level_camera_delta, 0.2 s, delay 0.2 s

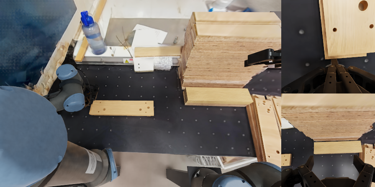R 381 320 283, 4 87 48, 100 -1 -6, 88. L -329 720 336, -4 100 0, -8 0 -100, 0. Camera 742, -1 87 49, 100 1 0

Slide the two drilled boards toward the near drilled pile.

L522500516499506494500
